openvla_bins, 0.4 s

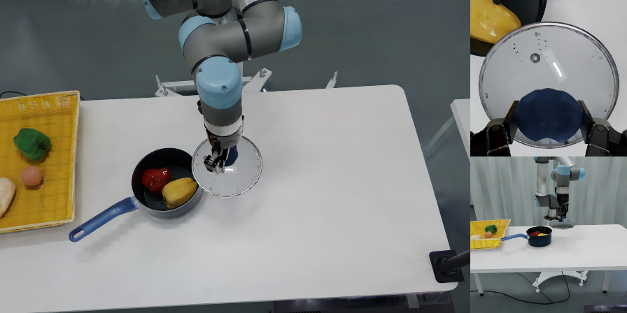R -20 3 929, 2 44 90, 46 -80 38, 62. Camera 992, -2 -44 -90

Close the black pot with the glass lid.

59 137 133 129 145 164 61
